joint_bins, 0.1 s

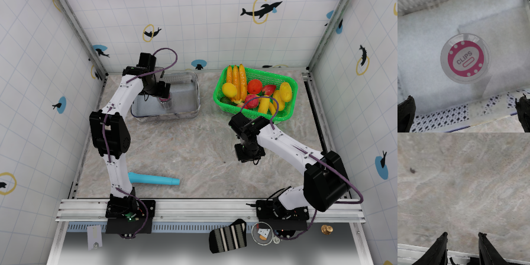R joints 38 81 58 -68 0 25, 182 -171 103, -1 0 -100, 19 -98 0, 28. L joints -12 118 109 -56 0 0, 486 211 158, 41 -8 -91, -19 -98 0, 92. Camera -176 -29 971, 48 5 -87, 2 -100 -5

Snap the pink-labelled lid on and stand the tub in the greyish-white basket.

128 128 128 128 128 128 79 128 127 127 127 128 128 255
